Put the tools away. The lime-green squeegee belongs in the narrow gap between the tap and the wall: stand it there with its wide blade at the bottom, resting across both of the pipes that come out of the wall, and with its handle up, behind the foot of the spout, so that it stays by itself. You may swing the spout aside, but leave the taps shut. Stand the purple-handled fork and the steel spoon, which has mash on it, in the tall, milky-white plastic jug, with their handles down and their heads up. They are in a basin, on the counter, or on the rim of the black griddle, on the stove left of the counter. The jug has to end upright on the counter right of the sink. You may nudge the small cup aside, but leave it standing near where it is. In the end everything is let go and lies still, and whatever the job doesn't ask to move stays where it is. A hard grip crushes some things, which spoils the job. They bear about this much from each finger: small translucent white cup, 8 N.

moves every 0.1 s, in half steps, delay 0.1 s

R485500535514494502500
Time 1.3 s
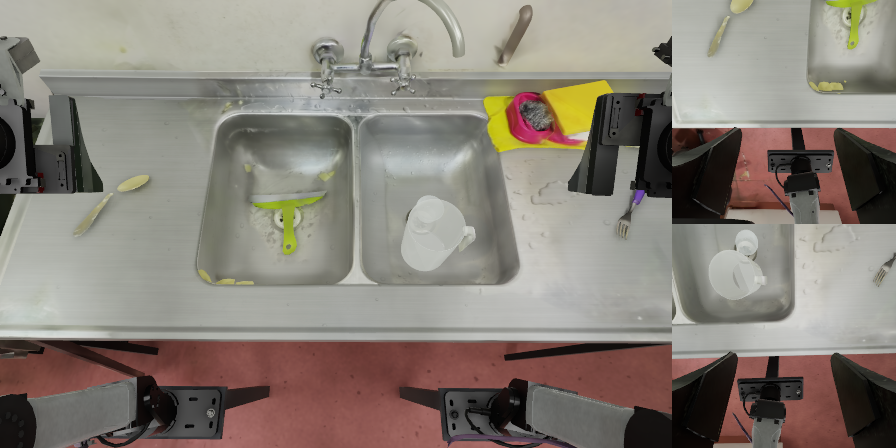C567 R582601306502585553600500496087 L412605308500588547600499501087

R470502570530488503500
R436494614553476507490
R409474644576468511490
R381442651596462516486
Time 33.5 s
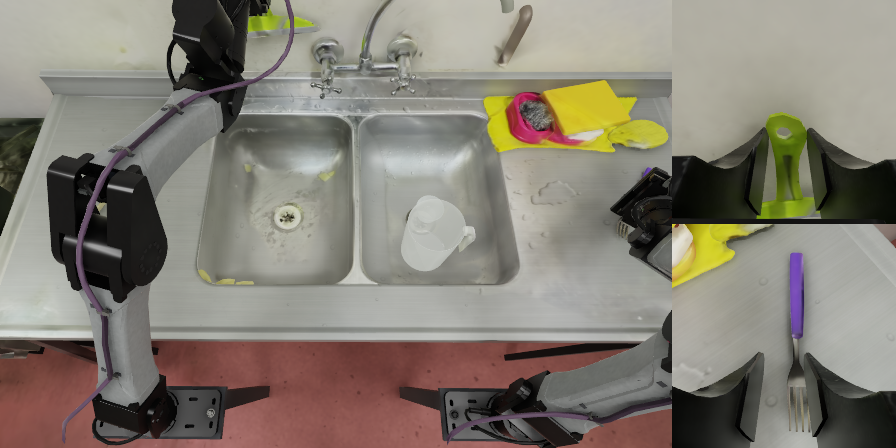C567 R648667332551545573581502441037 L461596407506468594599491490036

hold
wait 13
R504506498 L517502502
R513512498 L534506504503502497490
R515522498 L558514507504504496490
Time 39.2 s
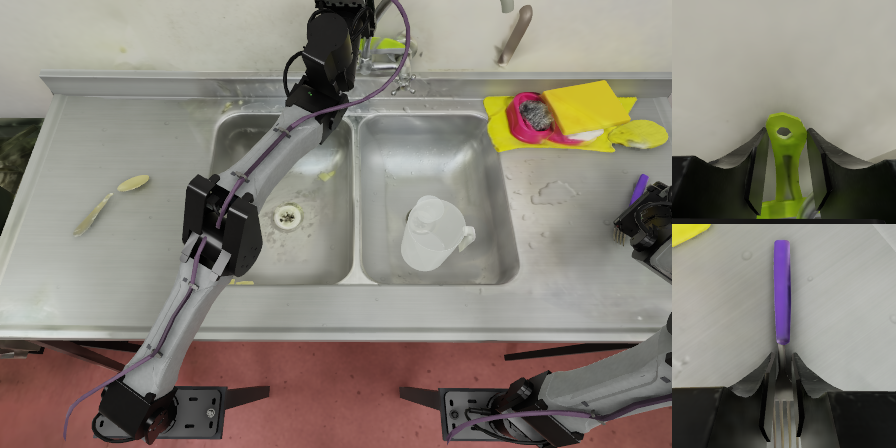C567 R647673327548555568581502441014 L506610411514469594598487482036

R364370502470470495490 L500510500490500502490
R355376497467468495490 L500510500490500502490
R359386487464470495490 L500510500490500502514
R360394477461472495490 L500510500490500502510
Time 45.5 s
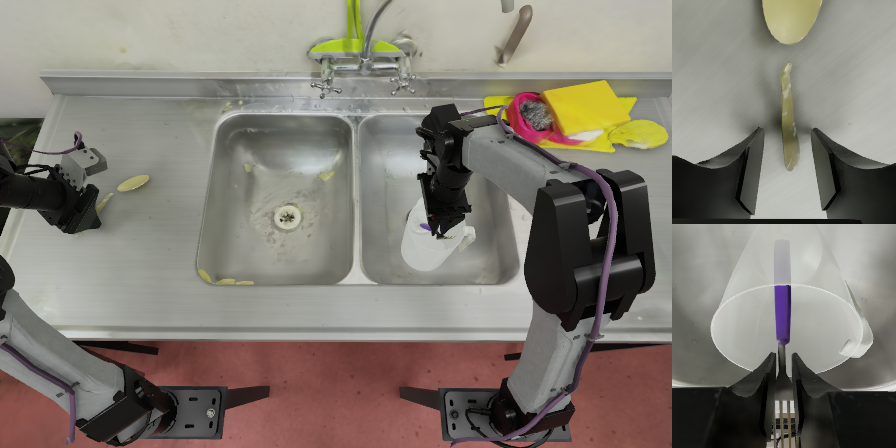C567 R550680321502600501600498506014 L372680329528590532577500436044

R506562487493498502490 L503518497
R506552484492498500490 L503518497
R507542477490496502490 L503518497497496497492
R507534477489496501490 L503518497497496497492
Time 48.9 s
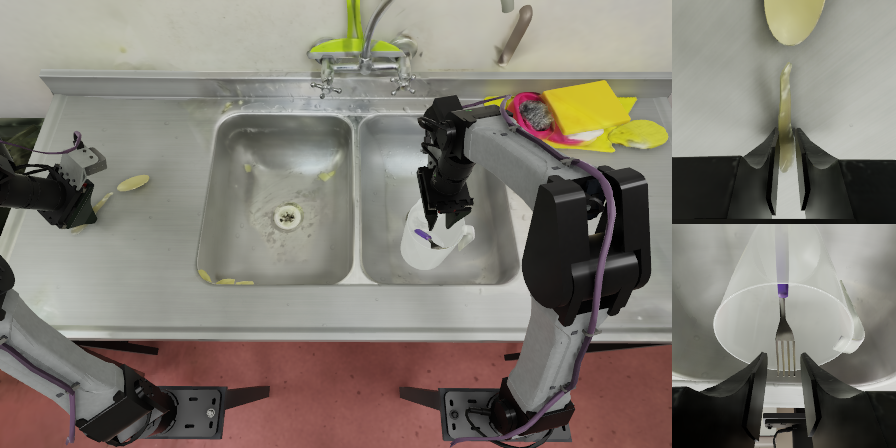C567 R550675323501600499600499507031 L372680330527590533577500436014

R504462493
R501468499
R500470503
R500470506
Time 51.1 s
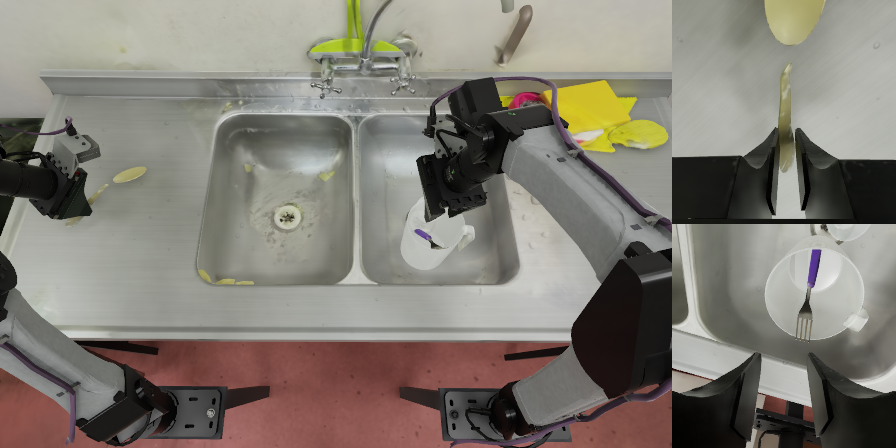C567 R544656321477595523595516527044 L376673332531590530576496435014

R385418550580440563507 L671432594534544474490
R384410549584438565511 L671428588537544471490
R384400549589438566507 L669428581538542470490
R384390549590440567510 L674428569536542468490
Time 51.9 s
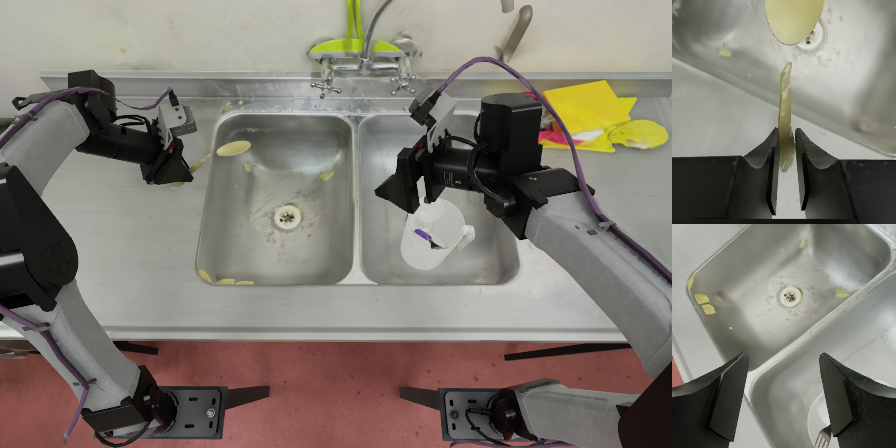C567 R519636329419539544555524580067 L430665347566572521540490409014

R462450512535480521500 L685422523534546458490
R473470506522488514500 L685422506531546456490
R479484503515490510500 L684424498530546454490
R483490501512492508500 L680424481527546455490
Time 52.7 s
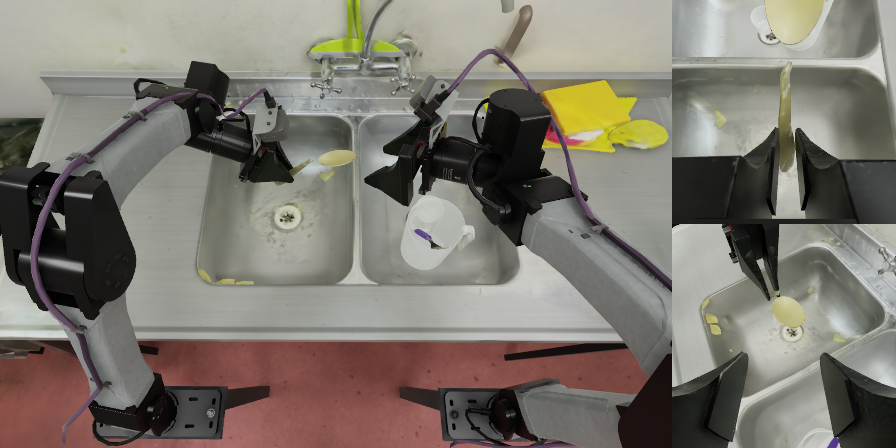C567 R514628330411522540544515589067 L482654338589545493495493400014

R495498506 L539458511517512478490
R499504504 L524464516519508482490
R500506503 L521466516519506485490
R501506501 L521468516519506485490
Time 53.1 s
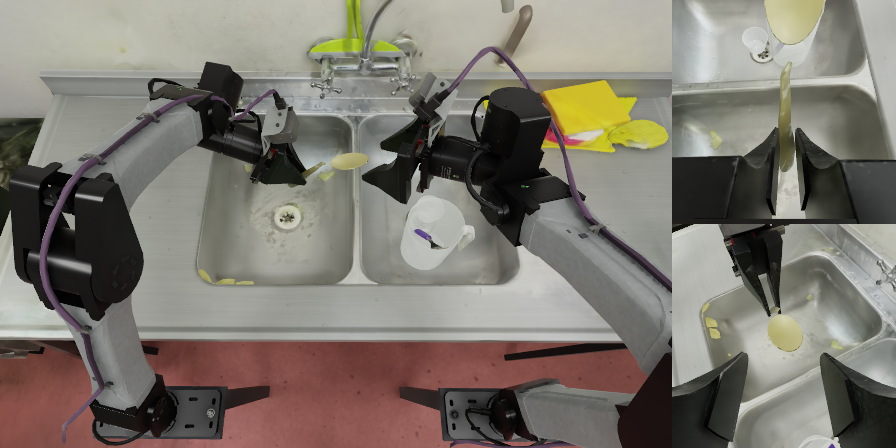C567 R513627331411520540543513589067 L486652337590541489491493401014

R501506501 L519468514518506486490
R501504501 L515472510513506488490
L510476509511504491490
L506482508510502495490
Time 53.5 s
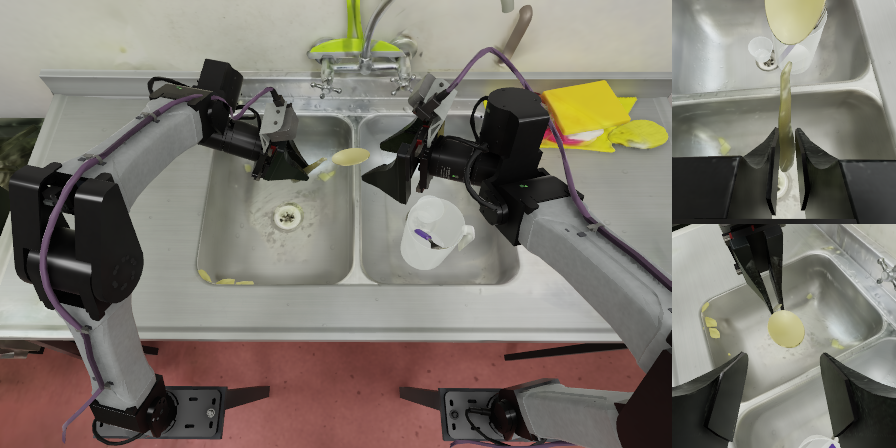C567 R513627331411520540543513589067 L488650338592537490490498401014

L503492503505502497490
L500496500
L500496497
hold
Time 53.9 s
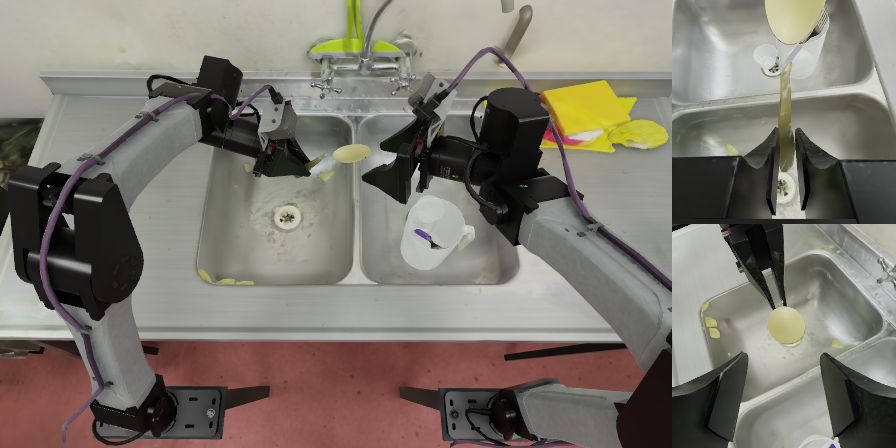C567 R513628331411520540543513589067 L488648339593535490489502401014

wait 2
R490504505503502503500
R479506511506502508500
R467508519506504508500
R459506528509504508500
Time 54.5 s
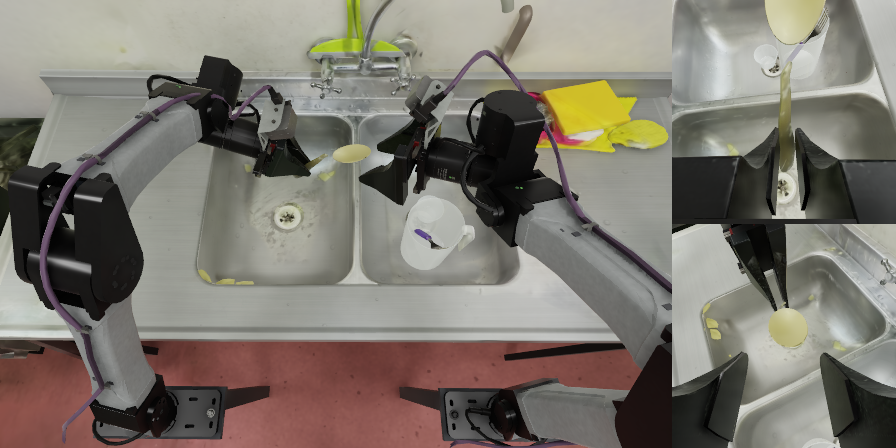C567 R511629331410519539542514590067 L488648339593535490488502401014

R458498532509506505500
R459492533510506504500
R468484533510508504500
R475472534512508505500
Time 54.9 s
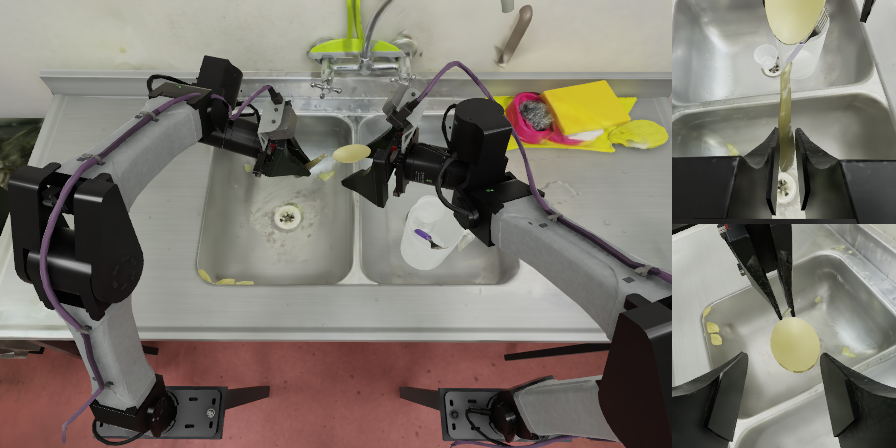C567 R504634332409519537541516590067 L488648339593535490488502401014

R486464533514508505500
R493464529513506504500
R497466524513506504500
R497470521510506504500
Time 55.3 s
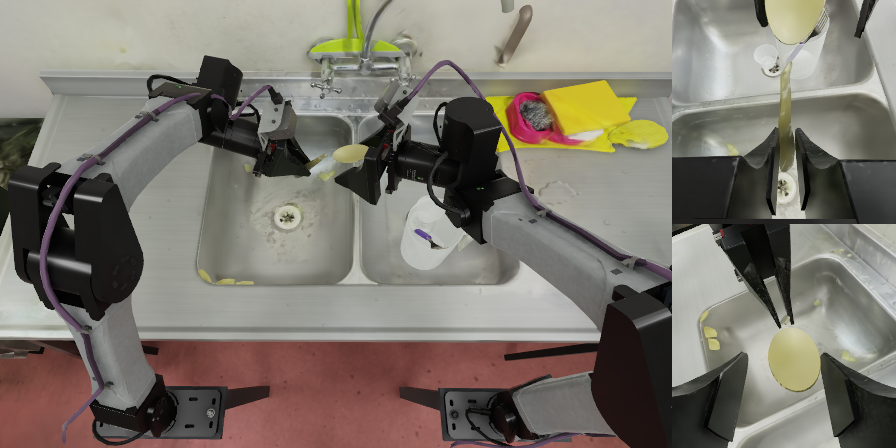C567 R502634333410518538541515590067 L488648339593535490488502401014

R495472520510506504500
R497472519510504504500
R497474516509504502500
R498482511506502503500
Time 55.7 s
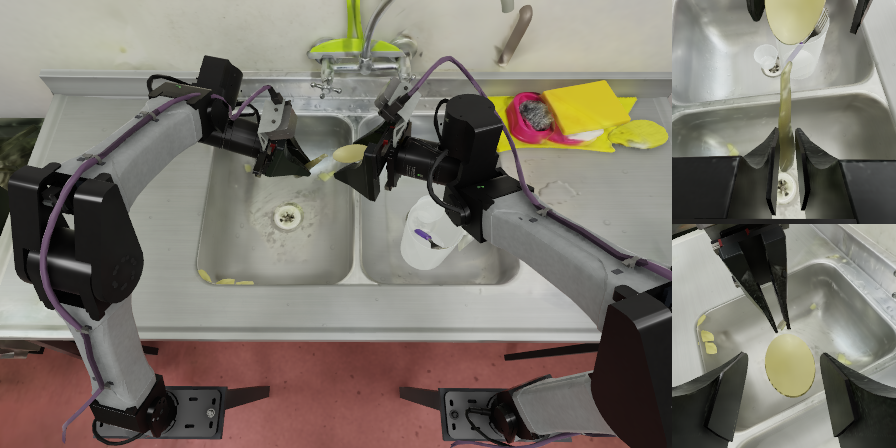C567 R502632335410517540543514589067 L488648339593535490488502401014

R499492507
hold
R500502500500500500494
R500502500500500500494
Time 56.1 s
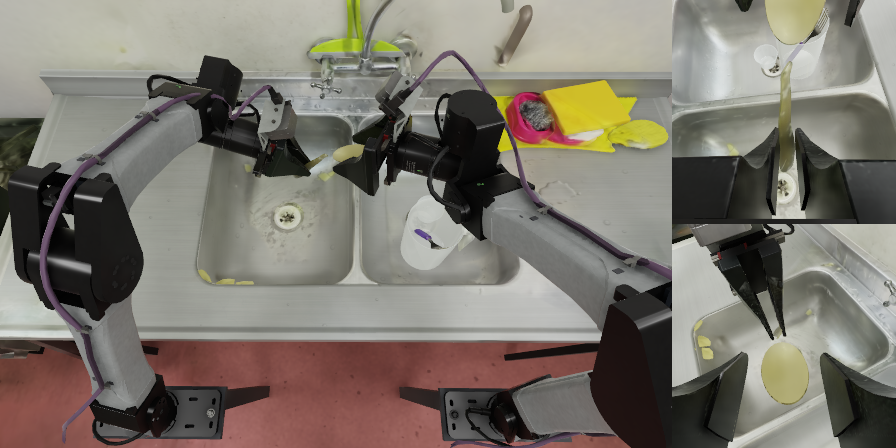C567 R502630336410515541543512589067 L488648339593535490488502401014

hold
hold
hold
hold
R500502497500500500494
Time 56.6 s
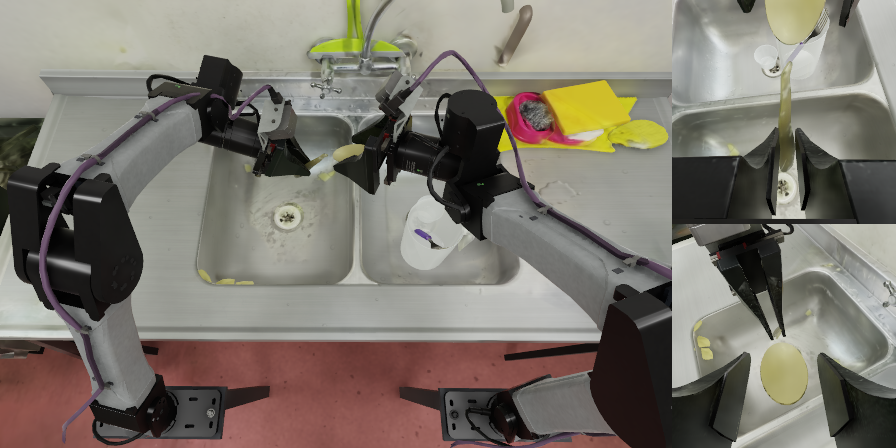C567 R502630336410515541543512589062 L488648339593535490488502401014

R500502497500500500494
hold
hold
R501504499
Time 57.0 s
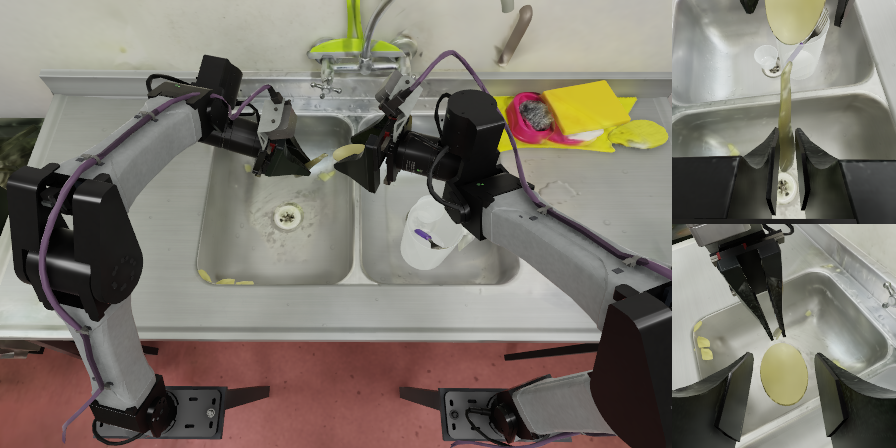C567 R502630336410515541543512589057 L488648339593535490488503401014

R501504499
R501504499499500499460
R501504499499500499460
R501504499499500499460
R501504499499500499463
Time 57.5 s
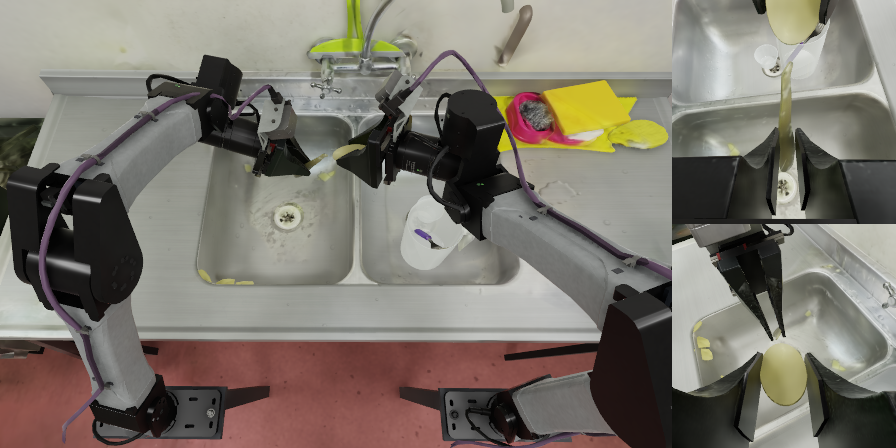C567 R502630336410515541543511589038 L488648339593536490489503401014

R501504499499500499463
R501504499499500499463
R501504499
R501504499
R501504499
R501504499
R501504499
R501504499
R501504499
hold
R501504499
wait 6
L500500500500500500529
L500500500500500500529
L500500500500500500524
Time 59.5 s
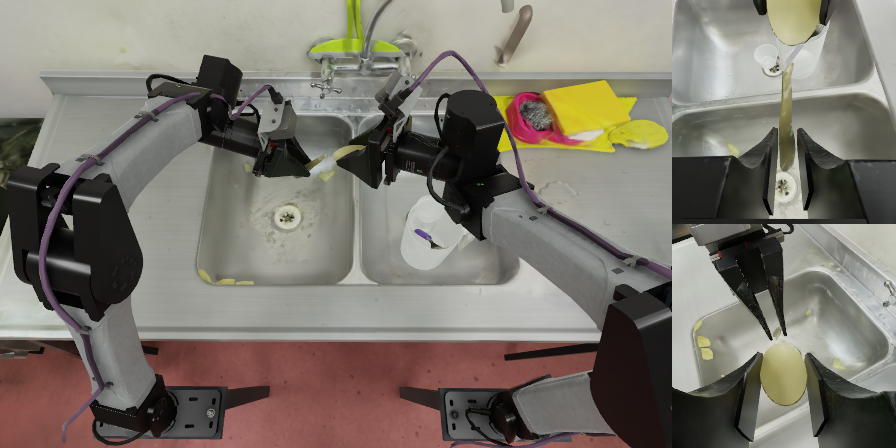C567 R502631336410516541543513589038 L488648339593536490489502401029

R499492501
R499488504507500504490
R499486504507500504490
R499488504506500503490
R499488504506500503490 L476490503
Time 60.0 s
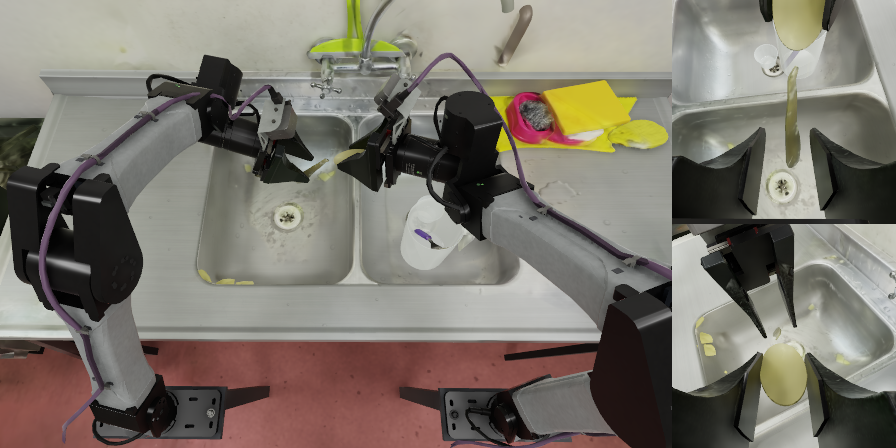C567 R502632336410517541543514589038 L488648339593536490489502401042

R497488503506500503490 L452482506
R504476501 L429482520503496505500
R513464498 L410494532503490511500
R546470503499512489490 L433536566503468524493
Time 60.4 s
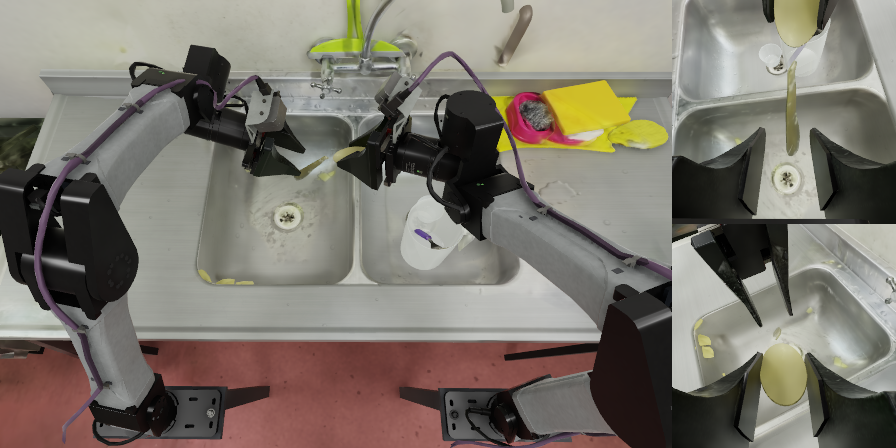C567 R502631336410516541543513589038 L483643341593536492489506401042

R574474507496526475490 L466572595506450535493
R616488505493540456490 L494562621510428528491
R644502500490548443490 L510522643522414514495
R660522477483548432490 L517460649531406490492
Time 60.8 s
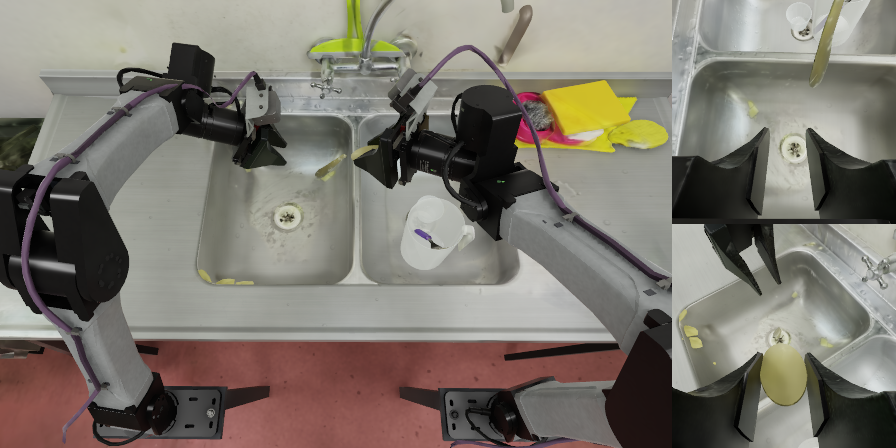C567 R512630337418527551555509583038 L477652351586550511510505401033

R669538455476544425490 L517412652538402470495
R667540430470536422490 L515380631538408448493
R666534413469530421490 L516360611539414435495
R637520416472520435490 L520362609540418431490
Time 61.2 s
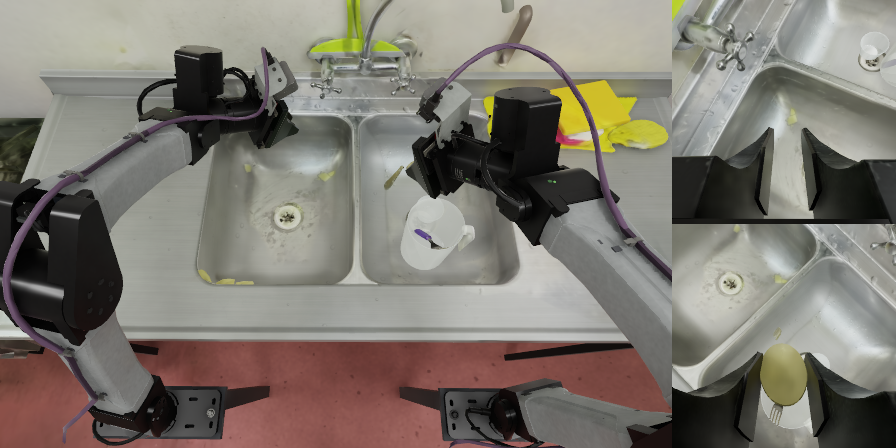C567 R535635333445555563572493569038 L480645366577540550549512414024

R609508423476514446490 L526364615540420431492
R571498445482508466490 L538392638539420441488
R543490464489504479490 L540432659533418451492
R526482477495502490490 L533474664523430462495
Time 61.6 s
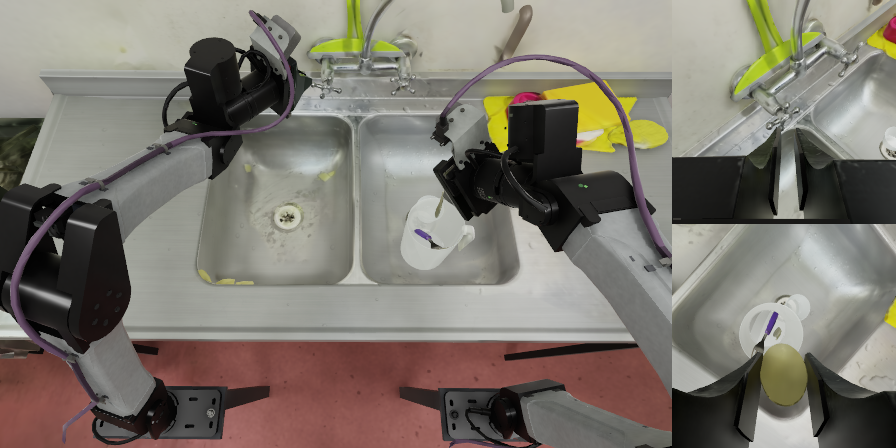C567 R548639324464573559573483566039 L488627380563511577577507436009

R517476483500502494490 L518510648514442472500
R513474488 L501524622508456483500
R512472487 L502526606506468487500
R509476490 L498534581502478491500
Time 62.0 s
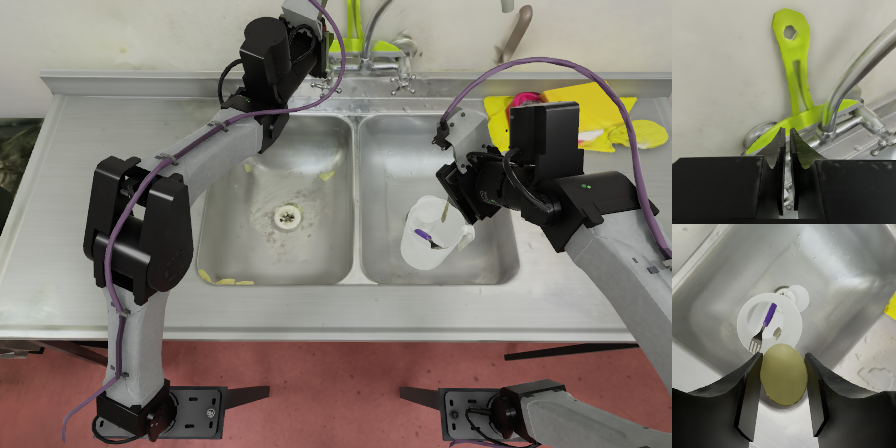C567 R550639323466574558573482566039 L496624400546499589589502454004

R507486493 L497546564498484496500
R503498494 L492556542494488497500
R501506496 L490554529494488497500
R499504499 L487552523496488499500
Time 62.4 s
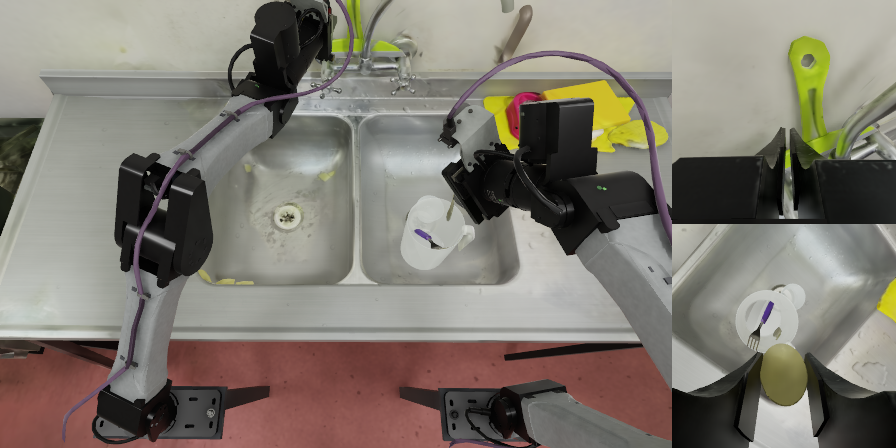C567 R551636322467574559573481565039 L497623407543497590590501457004

L488546522497488497500
L488542522500490497500
L488542522500490497500
L491538519500492497500
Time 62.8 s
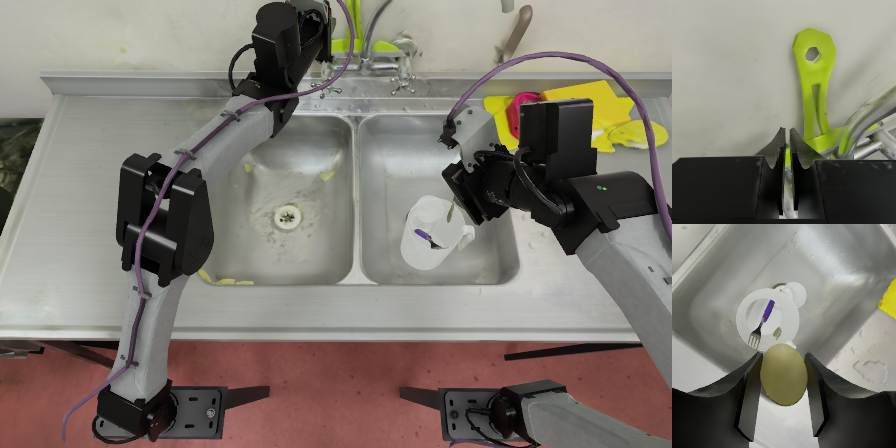C567 R551636322467574558573481565039 L496625408541499591591500459004

L494522513503494497500
L495494509507496495500
L496474504510498495500
L499472501508500497500
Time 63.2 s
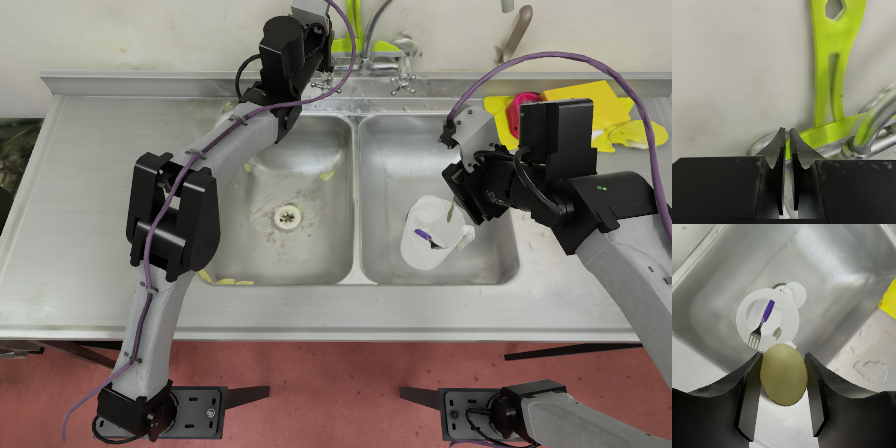C567 R551636322467574558573481565039 L496632410538501592592499462004

L501482499
L501490499
L501492499
L501494499
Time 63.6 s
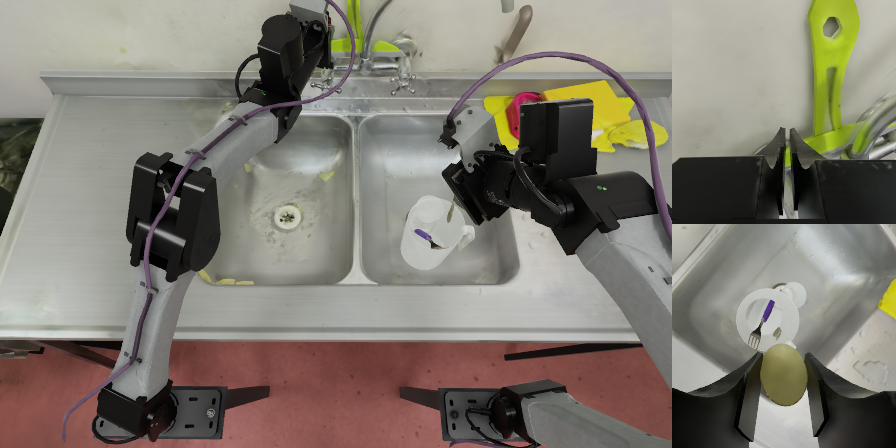C567 R551636322467574558573481565039 L496630410538498592592499462004

L501496499
hold
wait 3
R502520504 L506498503
R500538506 L510498506
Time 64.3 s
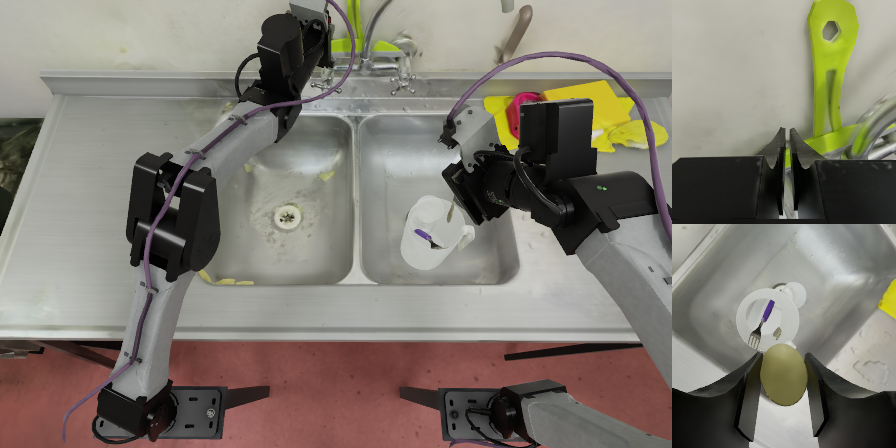C567 R551636322467574559573481565039 L496629410538497592592499462004

R502572507 L516502509
R503602505 L519524512
R505614512 L523554510489500503500
R505614518 L526576507483500507500
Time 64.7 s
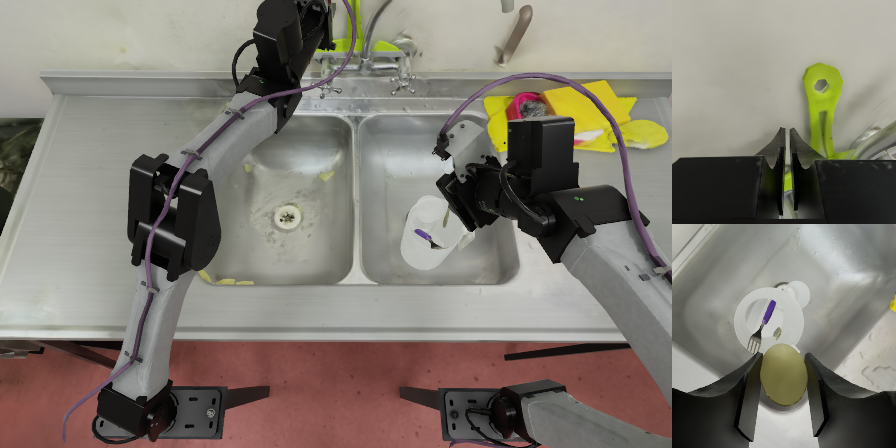C567 R551646322467575558573481565039 L496619412538489592592499462004

R507606525 L530582503482500508500
R506604527506498500490 L528570501485498508500
R504596525507498501490 L526560501488498505500
R504588522507498501490 L523554502488498505500
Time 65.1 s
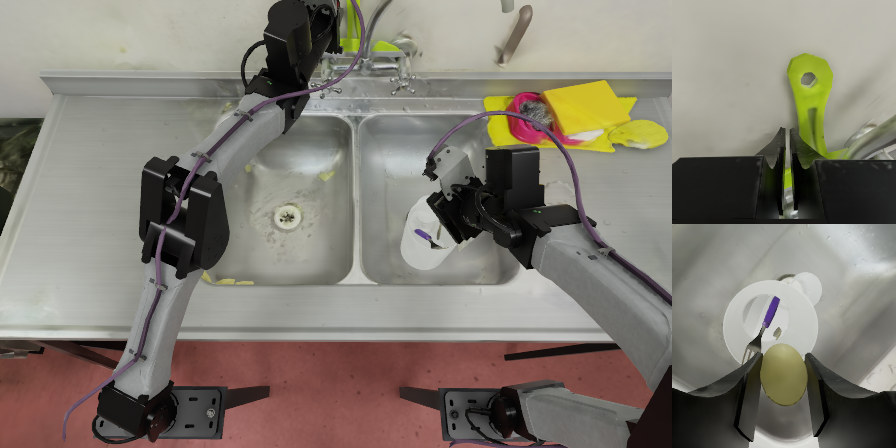C567 R552665323469577556574482565039 L500622412539492592592499461004

R502568518507498501490 L521556503488498505500
R501550514507498501490 L521560503488498505500
R500534508506498503490 L521562503488498505500
R501528501 L520564502486498506500
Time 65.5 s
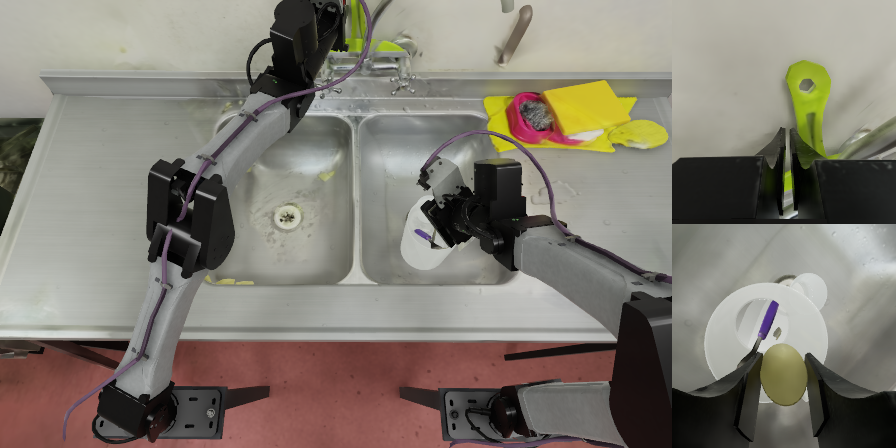C567 R552675326469575558574481565039 L502621412539491592592499461004

R501524496 L516562501486498506500
R501522490 L510562501486498506500
R501520487 L507560501489498506500
R502520486 L507558501489498506500
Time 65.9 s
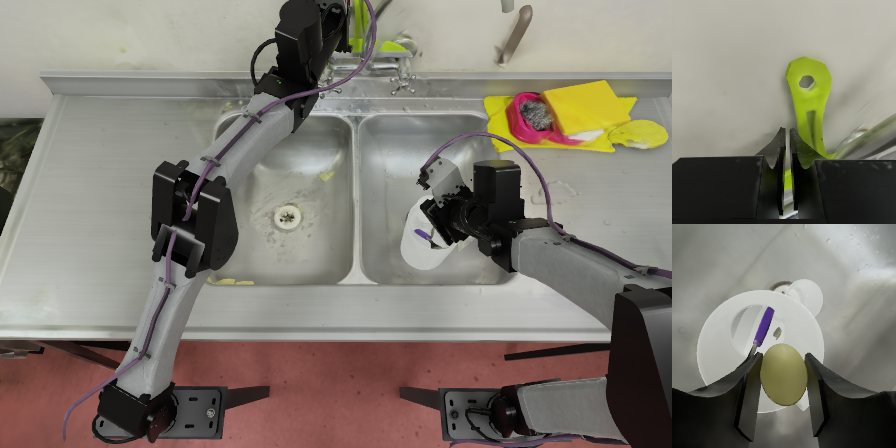C567 R552675328469573560574479564039 L504622412539492592592499461004

R501520484494498500514 L498558496489498506500
R501522484494498500513 L488556489490498505500
R501520484494498500512 L470546476490500505500
R501514490 L453510463
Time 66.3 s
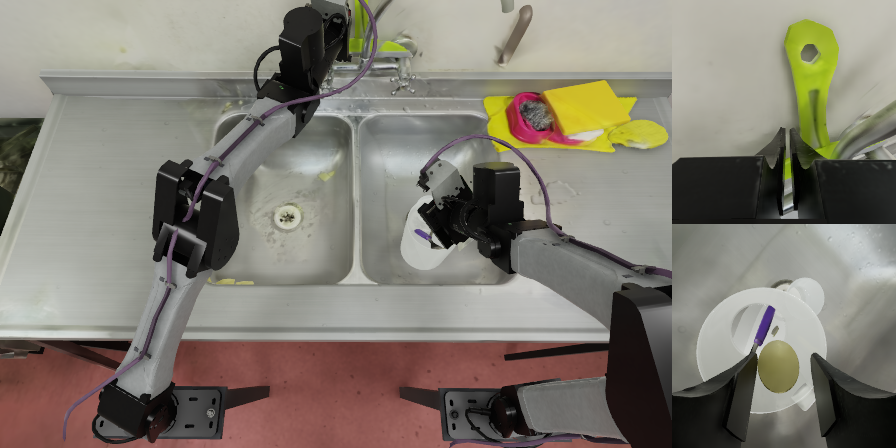C567 R552677327469574560574480564050 L504631411538498592592499462004

R501484490 L435444434
R502458489 L423440412
R503428481 L408418399507500498500
R503396479500500503500 L404380398512500495500
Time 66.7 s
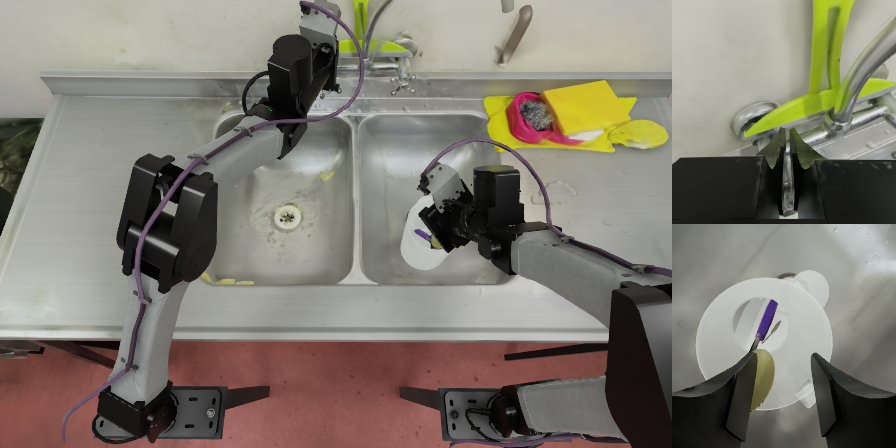C567 R553677325469576558574481565050 L496639400537509592593500462004

R485400487492518503500 L396354391508500497500
R471420490480534504500 L390350383500500500500
R454462488463556505496 L384370375486498504500
R444490482451574504500 L381406367472498510500
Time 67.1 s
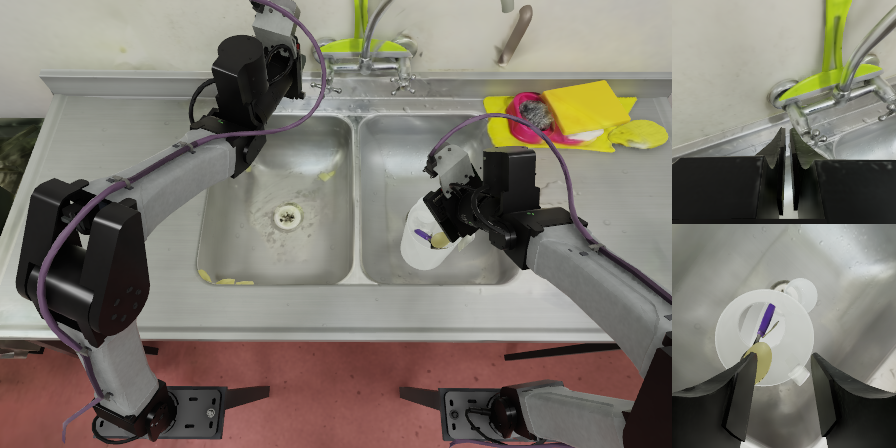C567 R551663326471575559578483560050 L480622384535510593594499465004

R445512480445586502494 L401454385468500512500
R453520477443594500500 L424496402465502512500
R467526474452586497500 L457532434469504510500
R479534473460576497500 L476546455475506510500
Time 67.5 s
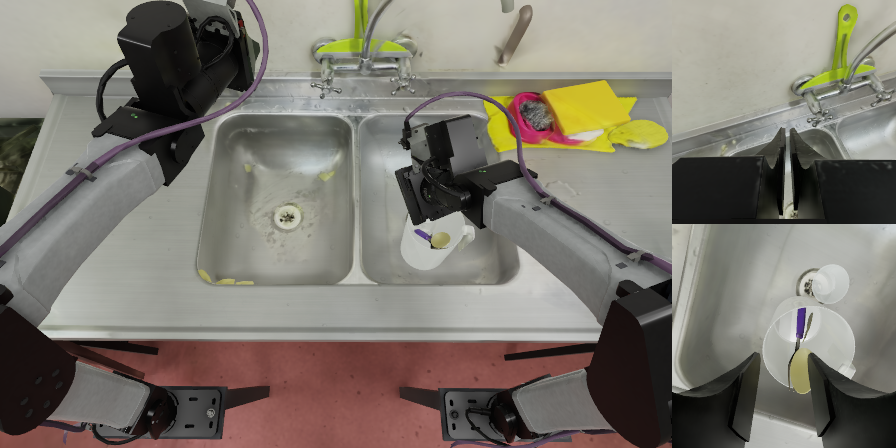C567 R538665328485587548594498534044 L466607370532517593595499468004

R494536471471554493500 L487536467483506507500
R504534474483534492500 L487518475493504505500
R506516481491520492500 L487508478497504503500
R506502487495512493500 L486504480
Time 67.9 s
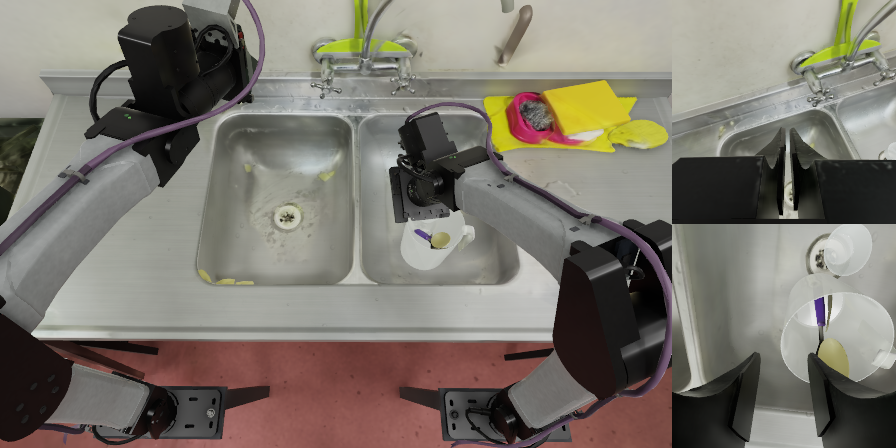C567 R536671326494592538599501511044 L465612368533526591594498467004

R506500487495508493500 L488494484
R506500487497506492500 L494480489
R506500487497506492500 L498480493
R506502487495506490500 L500492497
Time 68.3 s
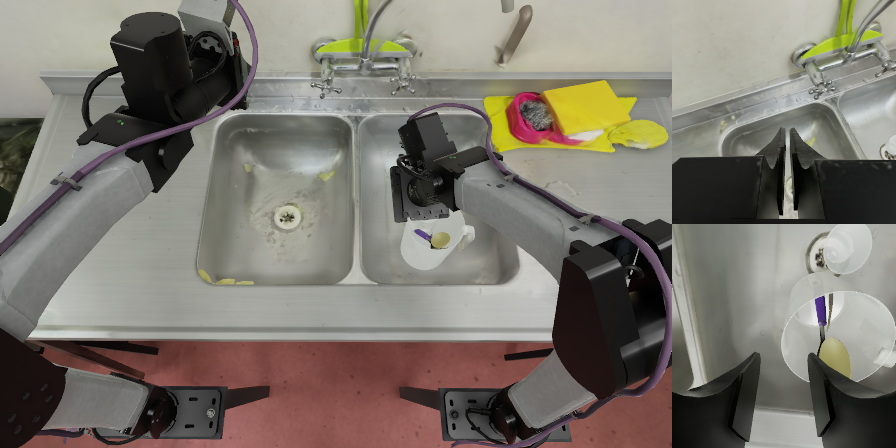C567 R536671326495592538600501509044 L464612365533527590594498466004

R505500486495504493500
R505500488495504493500 L500508503
R505500491 L500506503
R503500497 L500506503
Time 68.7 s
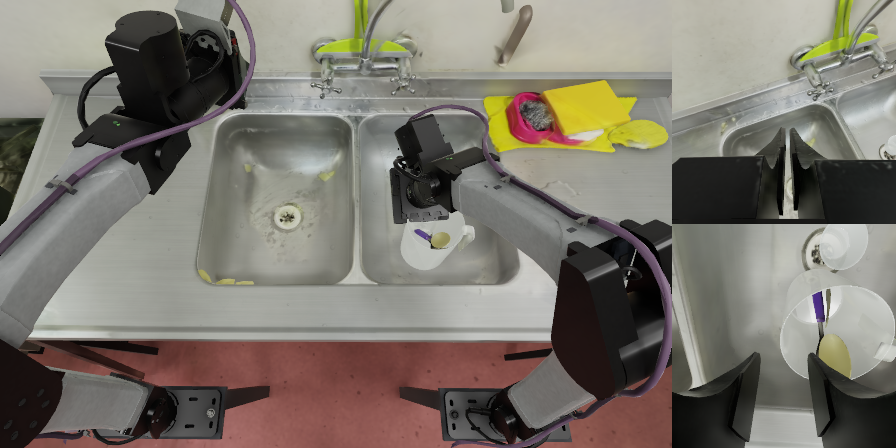C567 R537671325499593538600499507044 L464612365534526590594499465004

L500504503
R497498503 L500504503
R496496504 L500504503
R496496504 L500502503
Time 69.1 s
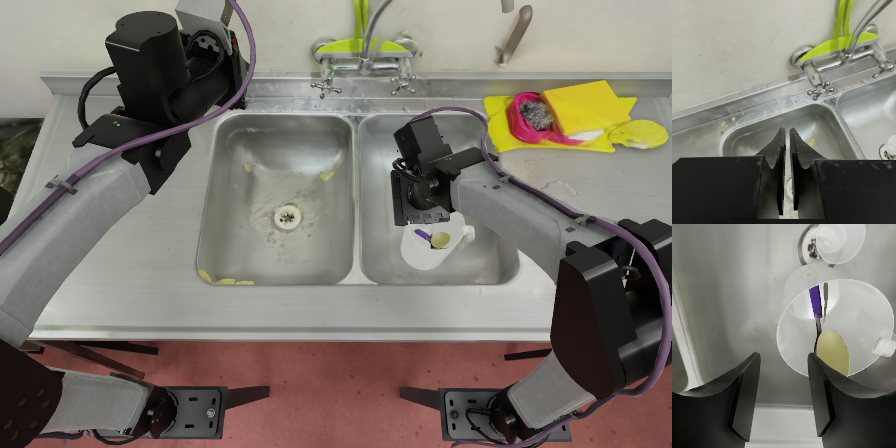C567 R537672324500593536600497506044 L464612365534526590594499465004

R497496506 L500504503
R499498504 L500504503
R499498504 L500502503
L500502503
L500502503
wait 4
L500502503
hold
R497512500
R496524499
R494540497
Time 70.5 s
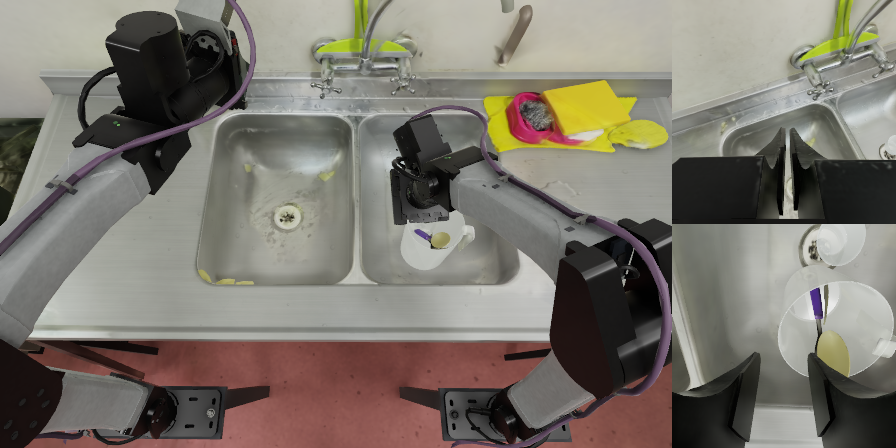C567 R537672324500593536600497506044 L464612365534526590594499465004

R493550499
R494560497
R496564496
R496552499
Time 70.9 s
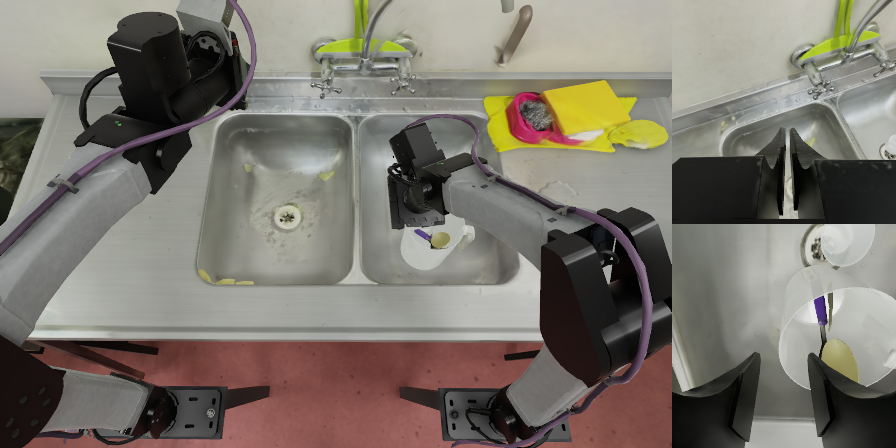C567 R537678324501594535600497507044 L464612365534527590594499465004

R494540500
R493524502504500504500
R494516500
R497514497
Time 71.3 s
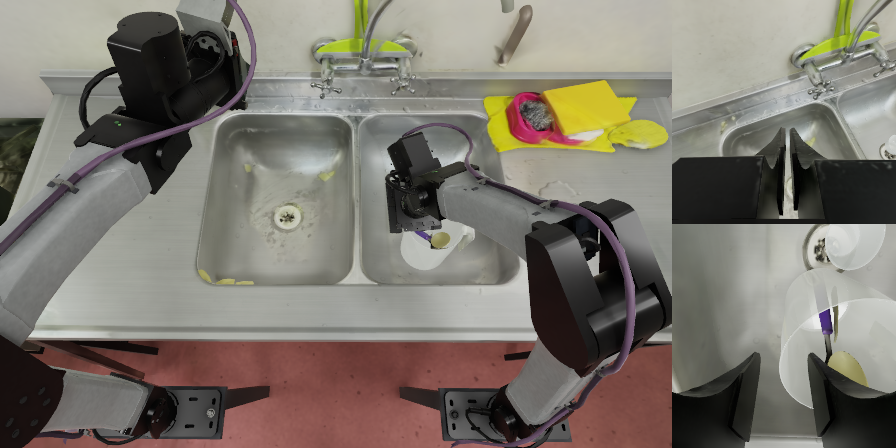C567 R536683325500593535600497507044 L464612365534527590594499465004

R498514493
R500514492
R500510492499500501495
R497504497501500501495
